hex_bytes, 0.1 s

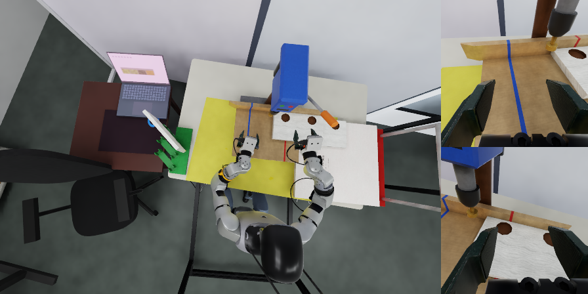R 365 647 154, 3 31 95, 98 -21 4, 60. L 141 706 157, 26 35 90, 96 -2 -27, 61. Camera 884, 0 99 13, 100 0 0

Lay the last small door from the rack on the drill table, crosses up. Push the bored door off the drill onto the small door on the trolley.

7D97DB8277F27D77F840A8117907C985982C8093FE
